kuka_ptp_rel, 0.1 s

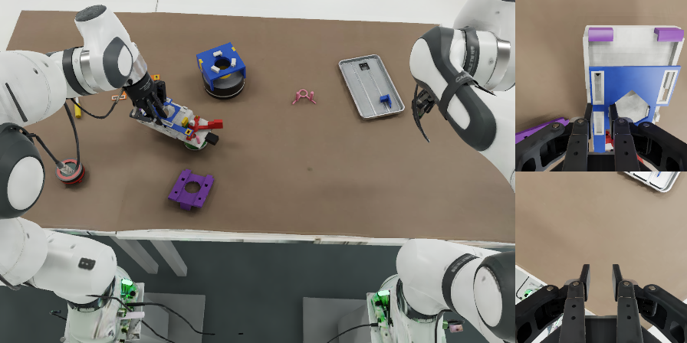R joints -11 -33 11 -140 7 108 -42, 384 -384 248, 0 0 -100, 63 -77 0, 28. L joints -13 -8 -1 -140 -19 127 -63, 434 279 100, -10 -24 -96, 91 -42 1, 21. Camera -181 9 1031, 44 0 -90, 3 -100 2

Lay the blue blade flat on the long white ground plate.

R: PTP_REL {A1 0.02, A2 0.06, A3 -0.01, A4 0.01, A5 -0.01, A6 0.02, A7 0.01}
R: GRIP(28.5)
L: PTP_REL {A1 -0.02, A2 0.10, A3 0.01, A4 -0.20, A5 -0.10, A6 0.14, A7 0.11}
L: GRIP(0.2)
